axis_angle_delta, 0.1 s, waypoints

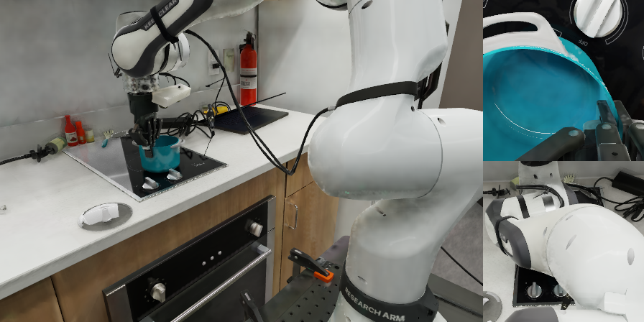R 639 -3 264, 0 0 -100, -46 89 0, 6. Camera -107 419 587, 64 -67 -39, -72 -69 0

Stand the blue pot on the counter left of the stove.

position: -0.2 0.6 2.0; rotation: 0.59 -0.11 0.80 0.6; gripper: 0.0
